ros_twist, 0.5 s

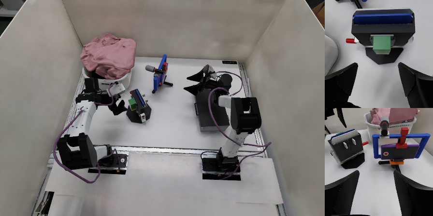R 402 -110 207, 24 97 6, 97 -24 -2, 70. L 279 243 169, 45 -69 -57, -85 -52 -5, 85. Camera -200 26 988, 49 0 -87, 4 -100 2

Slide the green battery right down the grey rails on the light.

right_twist: {linear: {x: 0.000, y: 0.000, z: 0.000}, angular: {x: 0.00, y: 0.00, z: 0.00}}
right_gripper: {position: 0.070}
left_twist: {linear: {x: -0.001, y: 0.000, z: 0.000}, angular: {x: -0.01, y: 0.02, z: 0.00}}
left_gripper: {position: 0.085}
